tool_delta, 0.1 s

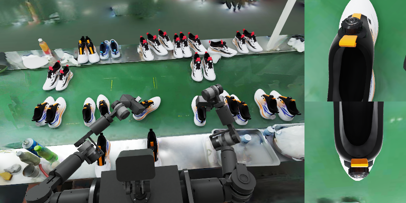R 352 1071 680, 0 97 23, -100 -1 2, 86. L -96 1075 720, 41 74 53, 73 8 -68, 86. Camera 1199, -1 83 56, 100 1 0

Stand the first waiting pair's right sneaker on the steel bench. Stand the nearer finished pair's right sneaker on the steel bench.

R500501506500501499500 L497500504500500500501
